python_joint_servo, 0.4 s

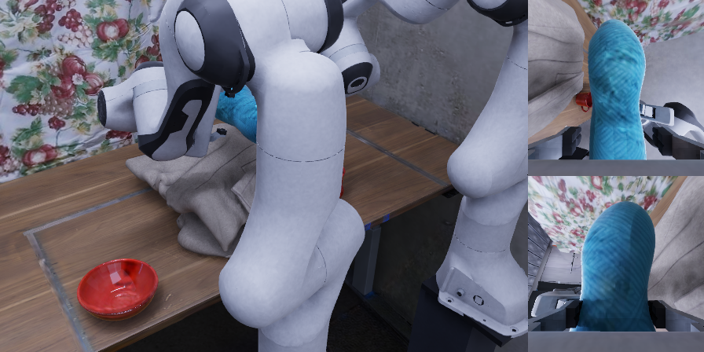R joints 1 -5 10 -144 106 122 -11, 487 -30 310, 36 90 -26, 2 -29 -96, 71. L joints 12 0 -12 -134 -76 101 87, 478 72 328, -1 -95 -30, 1 -30 95, 78. Camera -455 628 856, 69 -49 -54, -58 -82 0
right.servo_j([0.009, -0.088, 0.176, -2.506, 1.844, 2.126, -0.184])
right.gripper.move(0.071)
left.servo_j([0.216, -0.002, -0.205, -2.341, -1.335, 1.769, 1.522])
left.gripper.move(0.078)

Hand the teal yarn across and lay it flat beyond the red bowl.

right.servo_j([0.015, -0.122, 0.181, -2.534, 1.853, 2.151, -0.169])
right.gripper.move(0.032)
left.servo_j([0.221, 0.002, -0.208, -2.340, -1.342, 1.768, 1.533])
